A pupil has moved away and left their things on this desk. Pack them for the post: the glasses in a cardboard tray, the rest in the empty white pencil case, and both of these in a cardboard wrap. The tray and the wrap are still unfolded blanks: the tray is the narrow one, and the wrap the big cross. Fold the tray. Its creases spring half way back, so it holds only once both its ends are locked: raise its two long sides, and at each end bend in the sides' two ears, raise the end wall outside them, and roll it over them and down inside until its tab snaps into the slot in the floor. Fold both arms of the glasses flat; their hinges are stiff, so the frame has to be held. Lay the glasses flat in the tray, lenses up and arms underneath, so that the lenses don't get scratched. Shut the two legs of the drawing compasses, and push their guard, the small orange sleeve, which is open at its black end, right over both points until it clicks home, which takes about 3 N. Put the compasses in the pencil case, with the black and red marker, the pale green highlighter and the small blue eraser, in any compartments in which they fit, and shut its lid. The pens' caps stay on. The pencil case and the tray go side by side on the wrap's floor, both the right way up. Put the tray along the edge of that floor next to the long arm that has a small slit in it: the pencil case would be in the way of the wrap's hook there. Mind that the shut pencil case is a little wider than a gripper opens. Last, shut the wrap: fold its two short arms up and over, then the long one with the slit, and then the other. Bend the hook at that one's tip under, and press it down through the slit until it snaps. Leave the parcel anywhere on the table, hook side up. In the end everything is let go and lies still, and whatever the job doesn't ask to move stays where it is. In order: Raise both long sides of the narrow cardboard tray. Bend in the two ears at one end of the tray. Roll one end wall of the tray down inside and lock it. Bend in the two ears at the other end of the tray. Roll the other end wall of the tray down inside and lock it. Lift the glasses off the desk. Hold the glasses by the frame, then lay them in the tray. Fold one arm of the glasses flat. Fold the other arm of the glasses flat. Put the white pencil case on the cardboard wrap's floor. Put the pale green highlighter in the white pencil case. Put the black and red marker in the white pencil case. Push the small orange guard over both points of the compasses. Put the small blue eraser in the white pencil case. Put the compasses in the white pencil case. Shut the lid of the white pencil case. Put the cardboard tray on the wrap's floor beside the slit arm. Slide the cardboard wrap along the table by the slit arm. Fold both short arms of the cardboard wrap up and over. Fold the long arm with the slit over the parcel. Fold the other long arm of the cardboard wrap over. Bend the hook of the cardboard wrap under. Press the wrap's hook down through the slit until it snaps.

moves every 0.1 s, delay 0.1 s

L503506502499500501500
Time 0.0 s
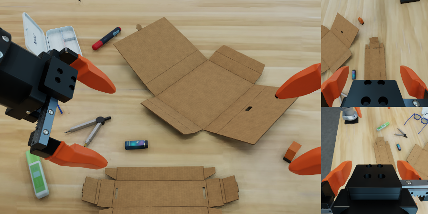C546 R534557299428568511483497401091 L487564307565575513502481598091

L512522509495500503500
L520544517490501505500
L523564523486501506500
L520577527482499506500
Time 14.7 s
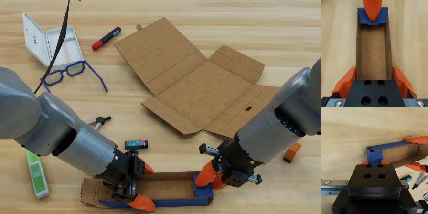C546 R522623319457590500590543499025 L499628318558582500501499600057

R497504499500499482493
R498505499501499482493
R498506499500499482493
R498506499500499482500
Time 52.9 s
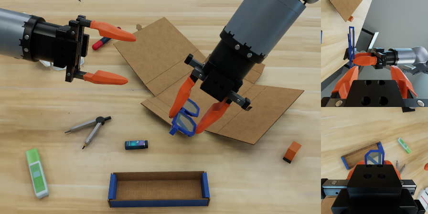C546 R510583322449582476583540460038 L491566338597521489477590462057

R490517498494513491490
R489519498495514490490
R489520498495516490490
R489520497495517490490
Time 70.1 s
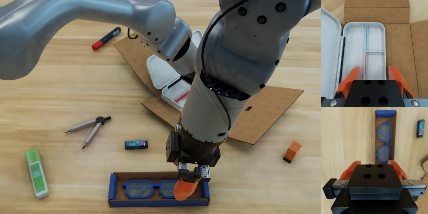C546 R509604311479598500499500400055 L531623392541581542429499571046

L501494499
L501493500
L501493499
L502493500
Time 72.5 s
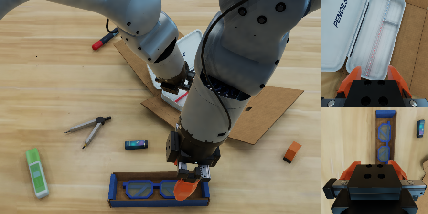C546 R509604311479598500499500400055 L513619378525588541410506544046

L448498460495479502500
L443498459496478502500
L440498458497477503500
L438498458499478503500
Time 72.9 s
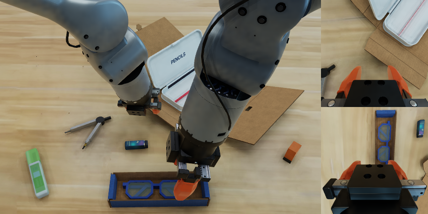C546 R509604311479598500499500400055 L490620361509591540401505511046

L438499459500479503500
L439499461501480502500
L441499464502482502500
L444499467502483502500
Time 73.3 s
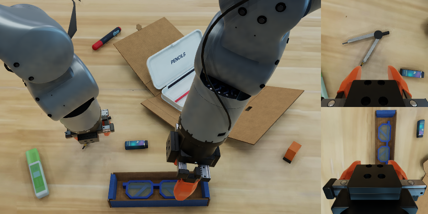C546 R509604311479598500499500400055 L460620343490591540403500476046

L450499471503485502500
L456499475503488502500
L465500480503490501500
L474500486502493501500
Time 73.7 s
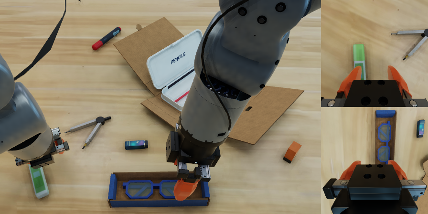C546 R509604311479598500499500400055 L443619333481589541409499459046

L485500492501496501500
L494500497
hold
hold
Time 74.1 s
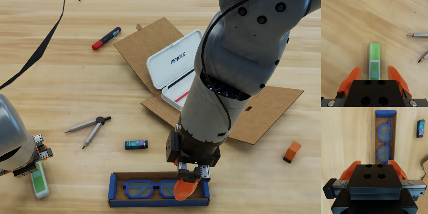C546 R509604311479598500499500400055 L438620330478588541411499455046

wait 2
L500505500
L500512500
L500514500
L499514499
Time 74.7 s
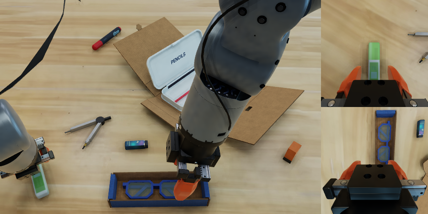C546 R509604311479598500499500400055 L438622330478588542411500454046

L499515500
L499510500
L499506499
L499505500
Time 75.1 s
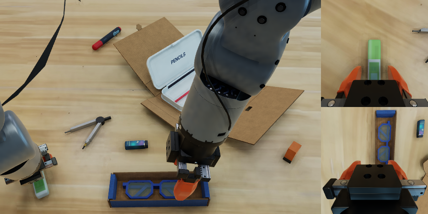C546 R509604311479598500499500400055 L438627330478588542411499454046

L499503500500500500460
L499501500500500500460
L500501500500500500469
L500501500500500500478
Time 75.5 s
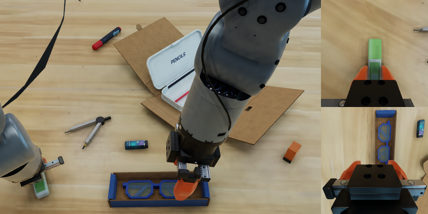C546 R509604311479598500499500400055 L438628330478588542411500454023

L500501500500500500478
L500500500500500500478
L500489500
L500478500
L503466502
L503460502
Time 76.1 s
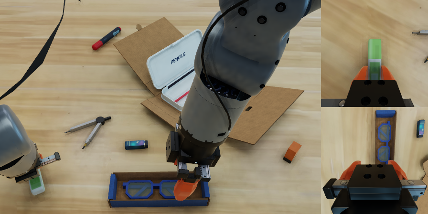C546 R509604311479598500499500400055 L437620330477588541411498454023

L504458503
L503457502
L503474502
L503492502
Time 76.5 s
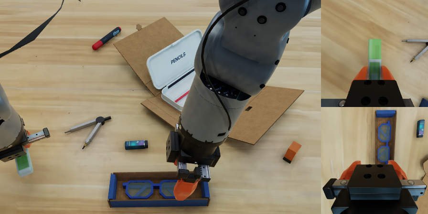C546 R509604311479598500499500400055 L438605330478588541411499454023

hold
hold
L503499502500501500490
L508498506500503501490
L516498512500506502490
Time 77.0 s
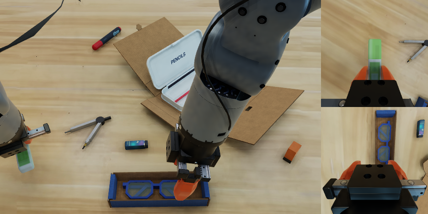C546 R509604311479598500499500400055 L439605331479588542410499456022

L524498518499509502490
L531497523499512503490
L536497528500513504490
L540499533500515504490
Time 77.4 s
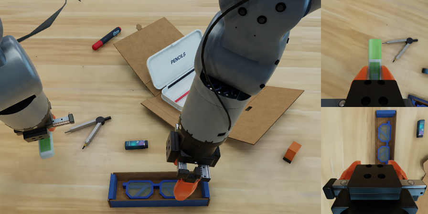C546 R509604311479598500499500400055 L451603340482588545404494472023

L544501536500517505490
L546502538501518506490
L549504540501519507490
L549507541501519507490
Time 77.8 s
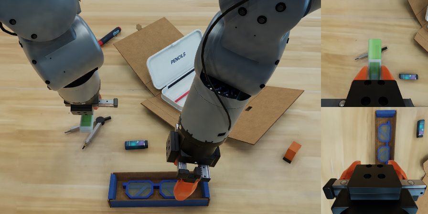C546 R509604311479598500499500400055 L471603356488586550401486500023

L549510543502520508490
L547511542502520508490
L545514541502519509490
L543516539503518509490
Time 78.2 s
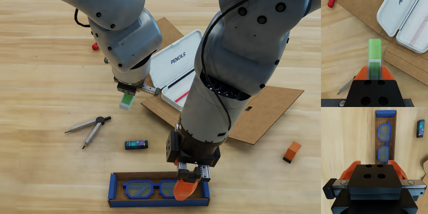C546 R509604311479598500499500400055 L491606373494583556408473529023

L540518537503518509490
L536518534503517508490
L531518532503515508490
L527517528503514508490
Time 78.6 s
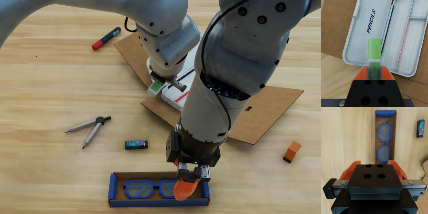C546 R509604311479598500499500400055 L506612385498580560421462548023

L522517524503512507490
L518515520503510506490
L513513516502508505490
L509509512501506504490
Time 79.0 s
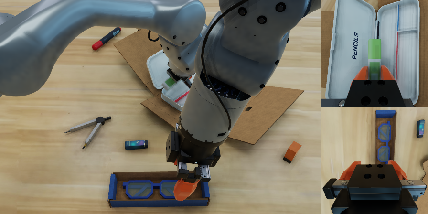C546 R509604311479598500499500400055 L516618394502577564437451560023

L505506508501503502490
L502503504
L500502502
hold
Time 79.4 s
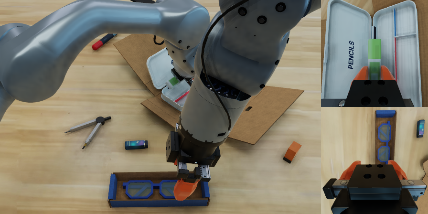C546 R509604311479598500499500400055 L518619396502576565439450561023

L499501501
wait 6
L499506500
L500512500
L499514499
L499510500
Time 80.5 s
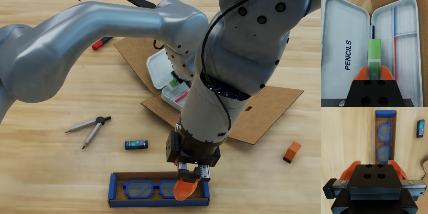C546 R509604311479598500499500400055 L518623397502576565439450561023

L499506500
L499503499500500500514
L500502499499500501508
L500500499499500501506
